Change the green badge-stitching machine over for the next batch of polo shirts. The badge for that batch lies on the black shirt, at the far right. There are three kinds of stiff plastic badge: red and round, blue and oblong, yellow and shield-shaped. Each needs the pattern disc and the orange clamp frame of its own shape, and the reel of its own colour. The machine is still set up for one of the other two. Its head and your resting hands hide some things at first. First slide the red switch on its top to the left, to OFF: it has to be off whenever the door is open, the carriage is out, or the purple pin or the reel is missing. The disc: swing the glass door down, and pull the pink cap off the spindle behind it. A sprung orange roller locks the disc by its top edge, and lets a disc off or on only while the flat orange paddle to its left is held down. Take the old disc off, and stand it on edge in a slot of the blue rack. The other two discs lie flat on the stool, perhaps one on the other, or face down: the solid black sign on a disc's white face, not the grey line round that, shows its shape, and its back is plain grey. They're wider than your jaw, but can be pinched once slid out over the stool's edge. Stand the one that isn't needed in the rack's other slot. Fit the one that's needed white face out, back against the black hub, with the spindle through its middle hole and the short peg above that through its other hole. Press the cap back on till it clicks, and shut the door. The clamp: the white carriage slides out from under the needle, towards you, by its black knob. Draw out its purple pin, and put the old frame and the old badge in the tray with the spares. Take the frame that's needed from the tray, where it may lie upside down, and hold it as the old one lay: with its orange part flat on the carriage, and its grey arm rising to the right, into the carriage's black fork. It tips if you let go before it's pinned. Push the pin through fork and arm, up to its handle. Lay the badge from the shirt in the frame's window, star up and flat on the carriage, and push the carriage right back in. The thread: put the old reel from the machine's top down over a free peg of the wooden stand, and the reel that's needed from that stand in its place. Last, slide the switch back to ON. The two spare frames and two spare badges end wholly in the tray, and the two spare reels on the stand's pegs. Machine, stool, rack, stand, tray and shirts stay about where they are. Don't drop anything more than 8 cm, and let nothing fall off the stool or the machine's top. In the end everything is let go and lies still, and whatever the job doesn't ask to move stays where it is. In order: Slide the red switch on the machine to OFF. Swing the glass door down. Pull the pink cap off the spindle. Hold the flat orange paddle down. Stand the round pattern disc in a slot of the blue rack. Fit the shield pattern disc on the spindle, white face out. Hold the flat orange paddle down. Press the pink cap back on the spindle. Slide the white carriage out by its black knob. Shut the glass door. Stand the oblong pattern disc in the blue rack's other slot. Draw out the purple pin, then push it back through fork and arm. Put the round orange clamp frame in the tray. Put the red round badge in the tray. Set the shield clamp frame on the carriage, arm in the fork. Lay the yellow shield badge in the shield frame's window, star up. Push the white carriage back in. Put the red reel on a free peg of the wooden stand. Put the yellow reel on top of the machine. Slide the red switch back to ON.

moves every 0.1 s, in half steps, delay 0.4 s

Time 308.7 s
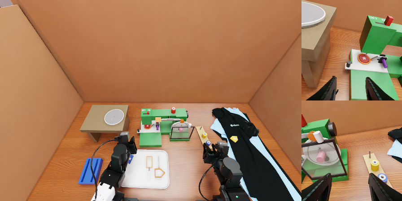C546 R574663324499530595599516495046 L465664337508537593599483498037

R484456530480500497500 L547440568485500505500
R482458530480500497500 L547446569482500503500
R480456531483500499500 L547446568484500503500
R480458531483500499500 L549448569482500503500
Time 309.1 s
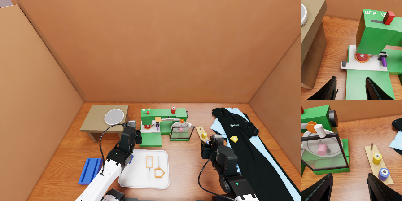C546 R571663327498547588599512496044 L472661347505554584599489501037

R478458531479498500500 L554448570480502504500
R479456533484498501500 L553450568484502503500
R471460538480498502500 L553456566484502503500
R466464539471496500500 L554460563482502501500
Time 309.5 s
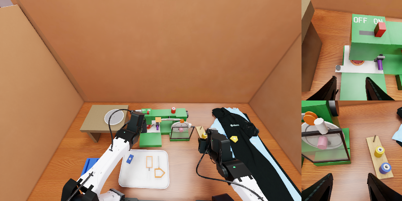C546 R568662330498564577600508496044 L478657356503568573600494502037

R461464545467496501500 L541478567489502499500
R460464547467494501500 L525498564
R461464545471494502500 L511530545499500498500
R460468543474496503500 L504550534496500499500
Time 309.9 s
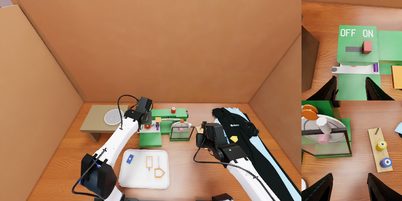C546 R565661334499577563600504496044 L484653366499580560600500502037

R465472537480496504500 L498552530
R467478537482496503500 L489546520
R468482539480496502500 L486534515
R475494543488498503500 L478514509
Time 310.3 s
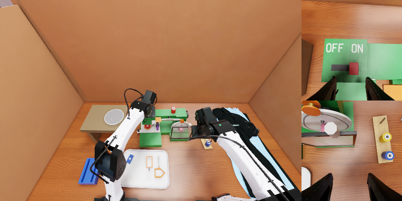C546 R561659339501591541600500498044 L489655374499582557600501501037

R484504544 L470508503
R491506534501500504500 L466504499499502502500
R494500535 L468500497
R494496531507500502500 L474500495
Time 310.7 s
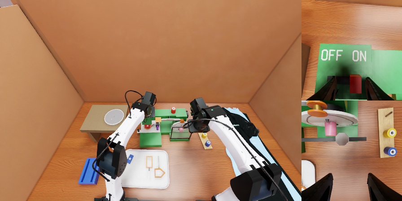C546 R558658343501597526600499500044 L488660377499582557600499502037

R497490524507500502500 L470500496
R497486520507500502500 L466498497
R497486520507500502500 L463496501
R497486520507500502500 L461496501501498504500
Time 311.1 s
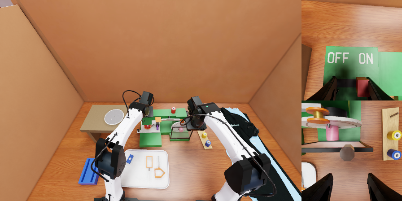C546 R556661347501597522600499501044 L486660378501582557600499501036

R497486520507500502500 L459494502
R498490515 L463494502
R500494508 L471494502
R501498504 L477494500
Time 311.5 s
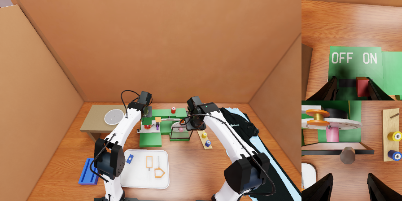C546 R556662347501597523600499501044 L484660378502582557600498500036

L479494500
L479494500
L481494499
L487492500
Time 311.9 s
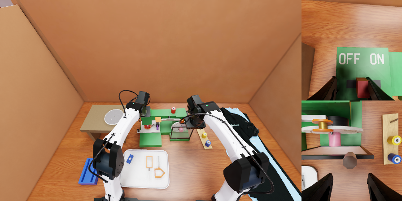C546 R556660349500597525600500501044 L482660378502583556600498500036

L492494500
L496492501
L496494501
L496494501
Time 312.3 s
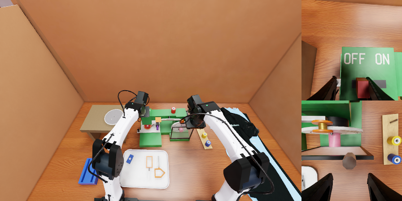C546 R556660349500597525600500501044 L480660378501583556600499500036

L496494501
L496494501
L496494501
L496494501
L496494501
L496494501
L496494501
R499508511 L511468495506500500500
R499516519 L526442490510500499500
R499516517 L528438490510500499500
R501520516 L526424482511500495500
R498518521 L523422472508502491500
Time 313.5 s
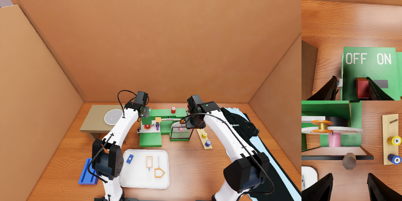C546 R556660350500597526600500501044 L480660378500583556600500500036

R499514517 L529430471508504491500
R500508506 L542440479507510488500
L567488480500520487488
L586526481495528489488
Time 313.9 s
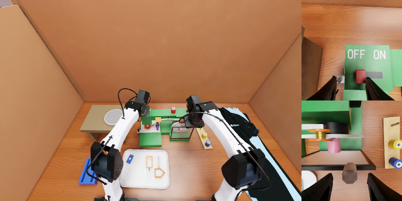C546 R556663353500597526600500500044 L479654375495582558600504502037

R500498500500500500467 L608536479495538489470
R500498500500500500467 L624536474495546491475
R500498500500500500484 L612524477497544488494
R498506471502498499495 L610520476497544488500
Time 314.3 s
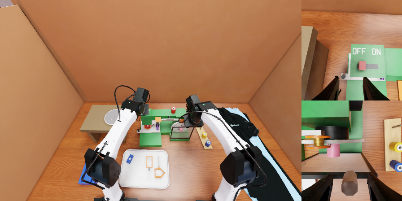C546 R556665354500597525600500500044 L480645371495578562600505502028

R498512442504498499495 L610518476497546490500
R499514432502498499495 L603518476497542490500
R500522415501498498505 L589524476495536489500
R502530399501500498500 L573528479493530490500
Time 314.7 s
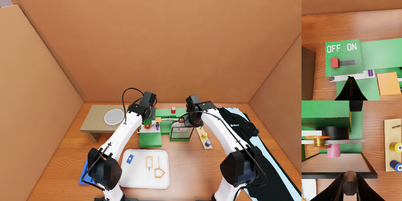C546 R556664354500597526600500501016 L491648370504577564599505488000

R502532399 L563526479493526490500
R502542399497502497500 L557534481493524490500
R502552401499502498500 L549544483493520490500
R503552405497502497500 L547544484491518490500
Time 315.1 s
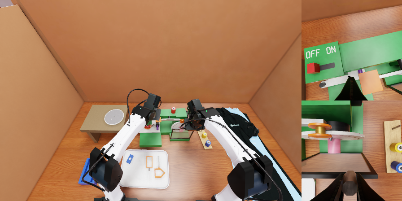C546 R556665349499594534600501502016 L499649369511575565597505477000

R505564403495502497500 L545534483489518491500
R505572405497502497500 L547520484491518490500
R505572411495502497500 L547516484493518490500
R506582413493502498500 L546516486493518490500
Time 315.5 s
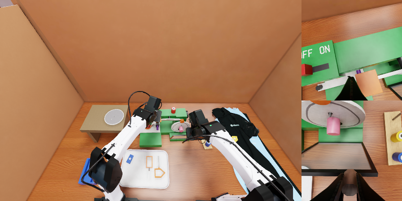C546 R556668338499592540600500502016 L500653369513575565596506474000

R506590415497502497500 L547516484491518490500
R507590419493502496500 L547512484492518488500
R508604421489502497500 L542512488493516490500
R508608427493500496500 L533512490493512492500
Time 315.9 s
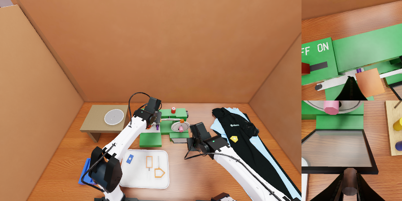C546 R556673328499589546600500502016 L500655369513575565596506474000

R509602433493500496500 L521512494494508495500
R509610437493500496500 L512512497495504497500
R510614443494500495500 L506510500
R511600453496500495500 L502510501
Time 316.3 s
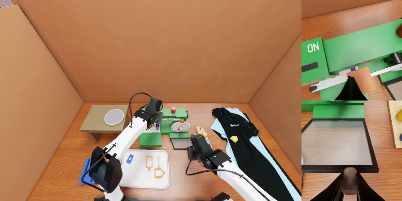C546 R556681321499585552600501501016 L504655368518575563595503469000

R511592459498500494500 L501510504
R512594463500500494500 L499506502
R511576466496500495500
R512548471494500495500
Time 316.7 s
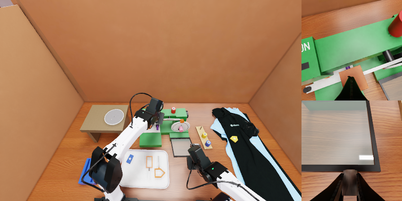C546 R556695314499584554600501501016 L506655367522576561594500467000

R511530472493500496528
R511530472492500494528
R509528474493500496516
R509526474494500495500
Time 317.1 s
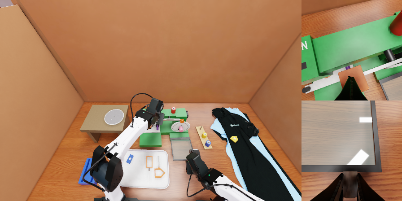C546 R556704313499582557600500501016 L506657367521577560594500467000

R509516483
R506506492
R501470504502502501500
R497440511505502503500
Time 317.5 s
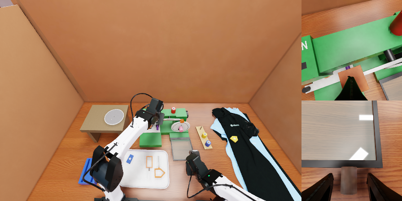C546 R556707311500583555600499502043 L506657367521577560594500467000

R489422526510502505500
R480412539517502508500
R486420531512500505500
R486436537516500504500
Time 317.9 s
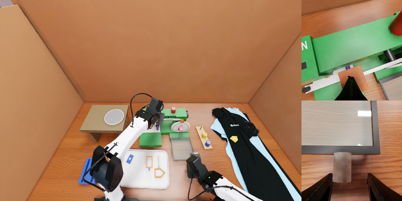C546 R558708307502586552600497502043 L506657367521577560594500467000

R477444550522500504500
R477460565530498502500
R480472573534498496500
R483472578538500493500
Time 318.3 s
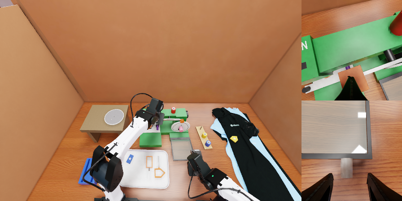C546 R557699309501584554600498501043 L506657367521577560594500467000

R490478574534500488500
R499488554523500487500
R499486554523500487500
R495480562528502490500
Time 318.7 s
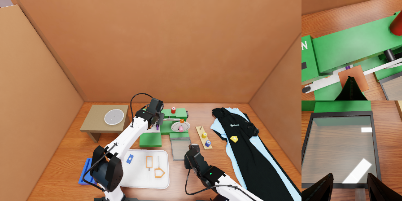C546 R552693321497573569600504501043 L506657367521577560594500467000

R497484555524502489500
R502488549516502489500
R503484551512502492500
R501478554513502494500
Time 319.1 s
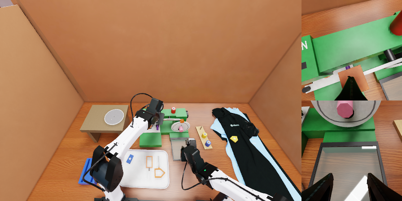C546 R548688332496558581600504502043 L506657367521577560594500467000

R496470551512502497500
R496470551510500497500
R500474548508500498500
R499480546506500498500
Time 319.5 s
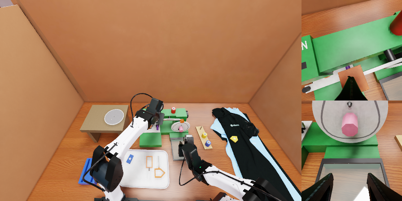C546 R547688339498550586600502501043 L506657367521577560594500467000

R495482541
R495480539506498500500
R497480538506498500500
R497480538
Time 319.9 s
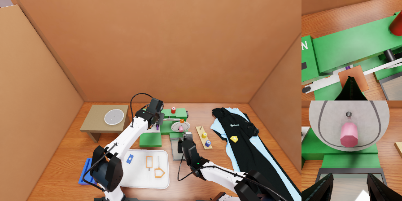C546 R547687344500548587600500500043 L506656367521577560594500467000

R496480537
R494478531505498503500
R495478526505498503500
R497478524505498503500
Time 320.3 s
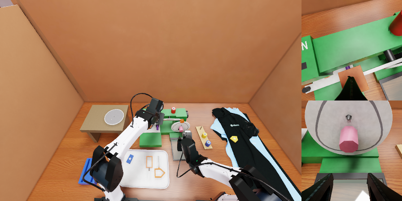C546 R547688347500548588600500500043 L506656367521577561594500467000

R497480524
R496480522
R496480522
R499484517
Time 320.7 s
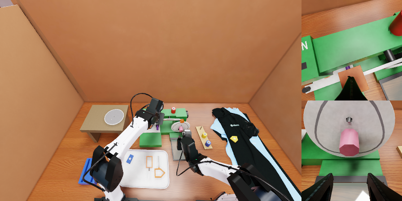C546 R547688348500548588600500500043 L506656367521577561594500467000

R499490511
R499496504
hold
hold
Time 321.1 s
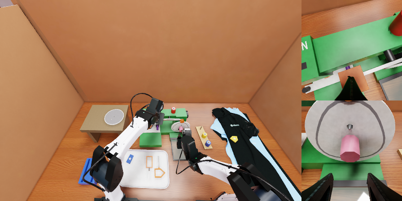C546 R546686350499547588600501501043 L506656367521577561594500467000

hold
R501500518
R501500537
R500500550
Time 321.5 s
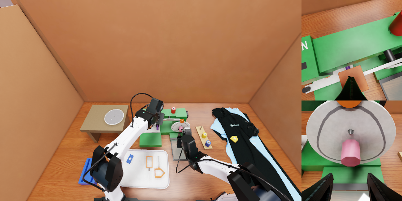C546 R546685351499547588600501501043 L506656367521577561594500467000

R498500551
R497500532
R496500514
R496500501
hold
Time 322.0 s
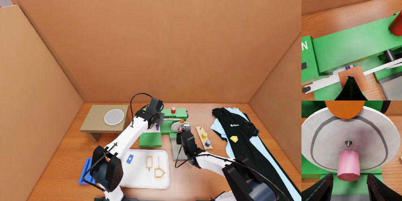C546 R547685358500546589600501500043 L506656367521577561594500467000

hold
hold
R500500500502500499470
R500500500502500499470
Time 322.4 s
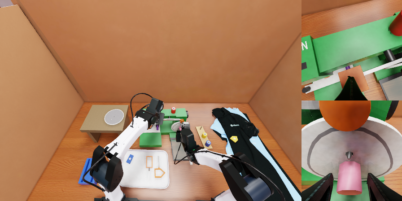C546 R546685360499547589600501501043 L506656367521577561594500467000

R499502498500500500486
R501504498499500498489
R501502498500500500489
R501502498500500500489
